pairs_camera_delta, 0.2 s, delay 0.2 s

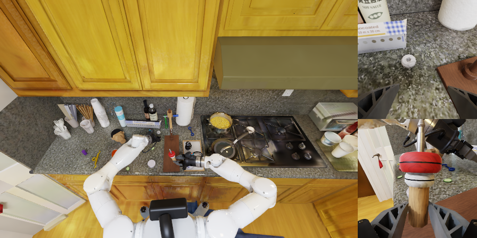R -31 289 1097, -94 2 35, 28 -56 78, 23. L -186 149 1271, 30 -3 95, 94 20 -29, 62. Camera 1111, -1 -68 -74

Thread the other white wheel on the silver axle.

R: position x=+0 y=+0 z=+0 grip=-23 | L: position x=-13 y=-15 z=+54 rotation rx=+2.1 ry=-3.4 rz=+0.2 grip=+1
